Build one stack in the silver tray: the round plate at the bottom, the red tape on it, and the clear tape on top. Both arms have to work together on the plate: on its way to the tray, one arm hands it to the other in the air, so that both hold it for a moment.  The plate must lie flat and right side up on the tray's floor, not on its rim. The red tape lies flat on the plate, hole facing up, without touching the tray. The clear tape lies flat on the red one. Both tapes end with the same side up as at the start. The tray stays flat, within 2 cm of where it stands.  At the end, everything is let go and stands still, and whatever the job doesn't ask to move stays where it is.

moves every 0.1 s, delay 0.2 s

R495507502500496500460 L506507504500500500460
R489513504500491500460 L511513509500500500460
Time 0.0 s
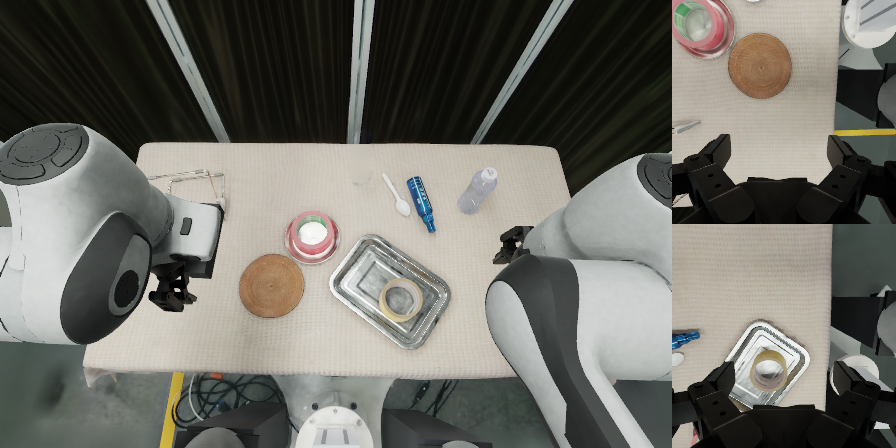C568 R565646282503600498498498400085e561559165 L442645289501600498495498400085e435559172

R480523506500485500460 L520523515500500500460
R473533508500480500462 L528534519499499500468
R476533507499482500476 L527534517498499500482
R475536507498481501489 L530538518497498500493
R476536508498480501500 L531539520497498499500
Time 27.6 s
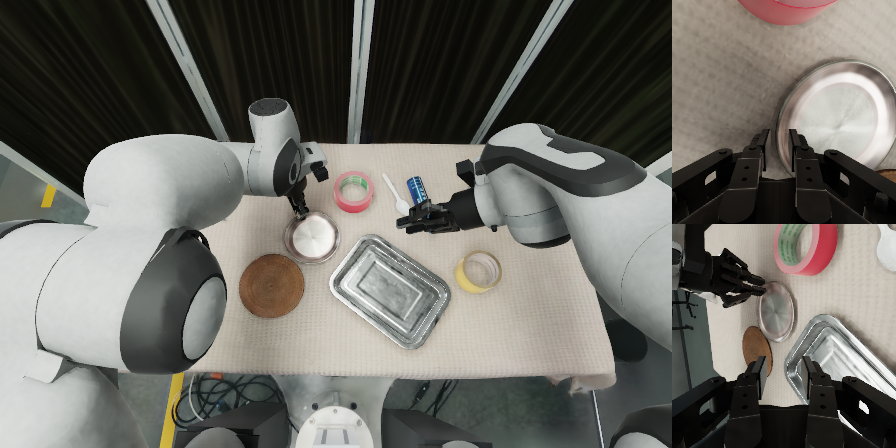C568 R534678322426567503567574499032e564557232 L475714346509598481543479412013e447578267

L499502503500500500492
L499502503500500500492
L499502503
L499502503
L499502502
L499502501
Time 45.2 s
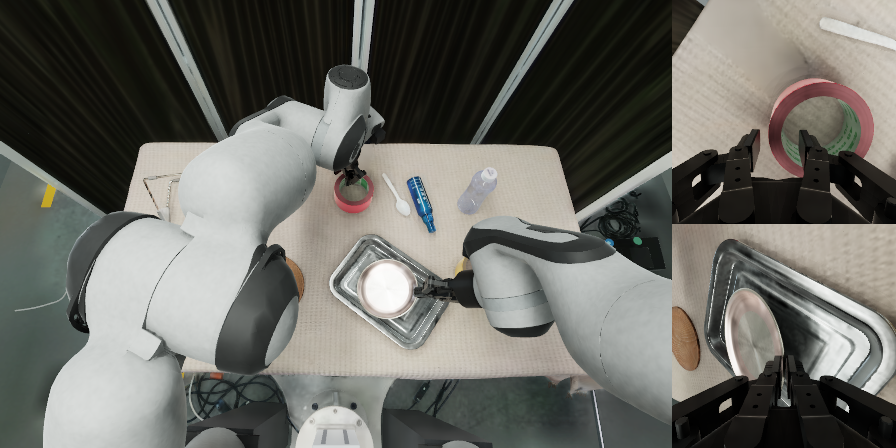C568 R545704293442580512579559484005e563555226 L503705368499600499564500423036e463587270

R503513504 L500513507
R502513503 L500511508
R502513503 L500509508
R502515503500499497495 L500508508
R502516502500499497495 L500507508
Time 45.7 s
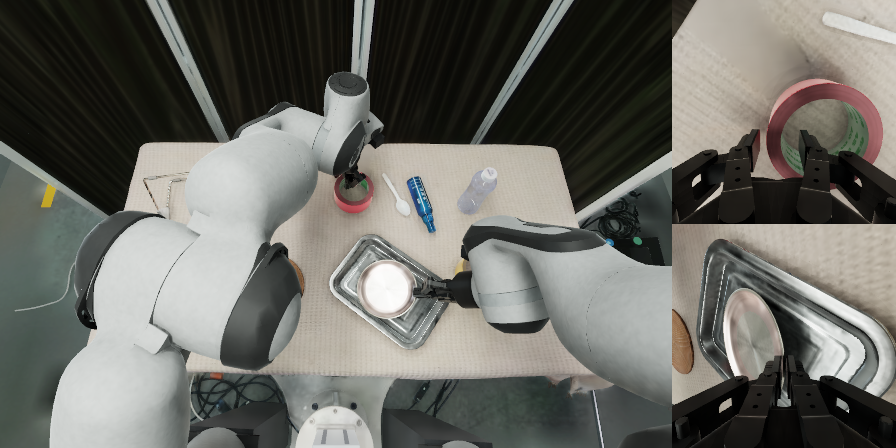C568 R545707293442580513579560484005e563557231 L503708368500600499564500423036e463589271

R502515502499499497495 L500507508500501500492
R502513501499500497495 L500507508500501500492
R502511501499500497495 L501505507500501500493
R502510501499500497495 L501503506
R502509501499499497495 L501501503
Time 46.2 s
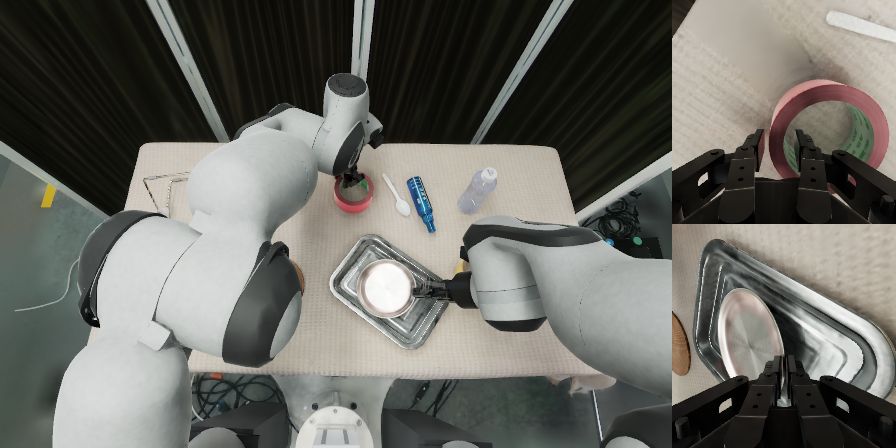C568 R545709294441580513578560485005e563558233 L502709369499600499564500423028e463590272

R502509501499499497495
R502508501499499497495 L500498499
R501507501499500497495 L500497498
R501505500 L500498497
L500498497
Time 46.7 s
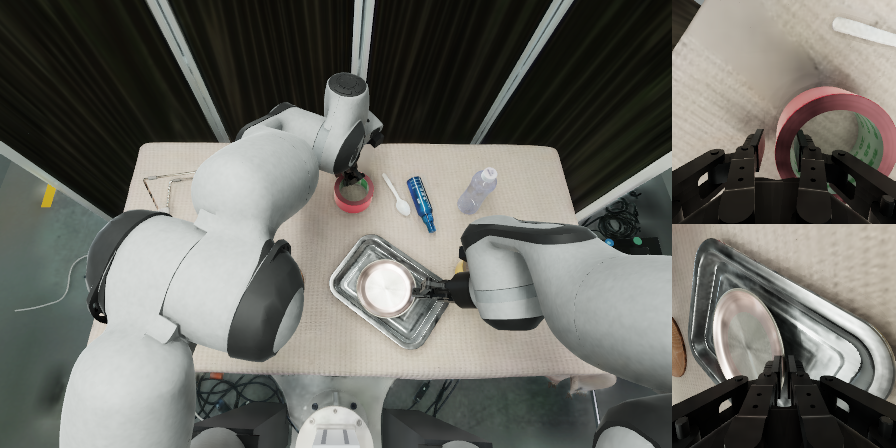C568 R545711294442581513579559485005e563558234 L503710371500600500563500423028e463592273

L500498497499500500472
R500498500 L500498497500500500472
R500498500 L500498498500500500474
R500498500 L500498498500500499486
R500498500 L500499498500500499486
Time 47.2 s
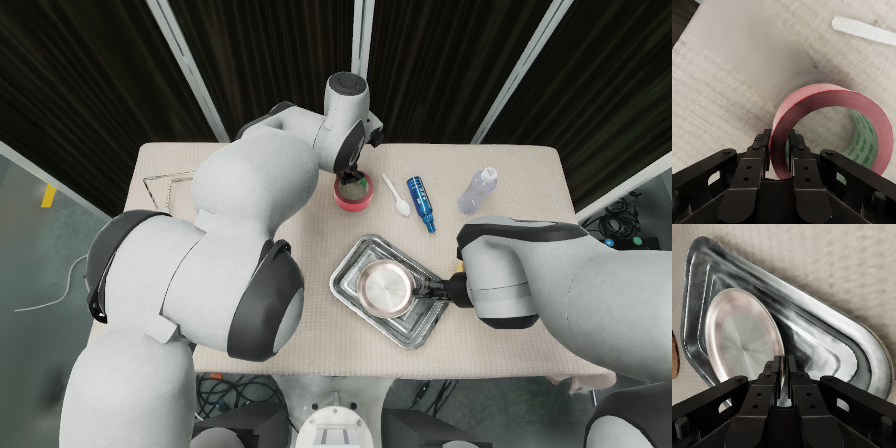C568 R546712294444582512580558485005e562559236 L503710370499600500563500423014e463592273

R500498500 L500499498500500499486
R500498500 L500499498
R500497499 L500499498
R500498499 L500499498
R500497499 L500499498
R499497499 L500498498
R499497499 L500498498
R499497499 L500498498
R499497499 L501498498
R499497499 L501498499
R499497499 L502499499
R499498499 L501499500
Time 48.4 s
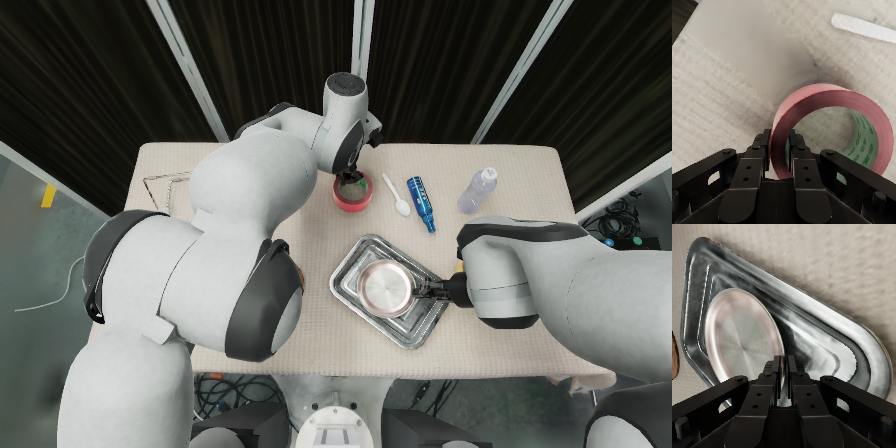C568 R546712294444582512580557485005e562559236 L502710370500600499563500422014e463591273

R499498499
R499497499
R499497499
R499498499
R499498500
R499498500
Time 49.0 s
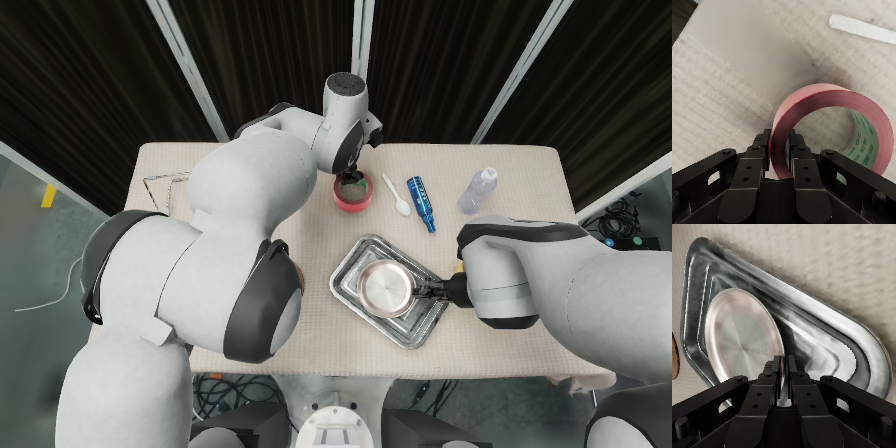C568 R546712294444582512580557484005e562559235 L502710370500600500563500422014e463591272

R499498500
hold
hold
hold
hold
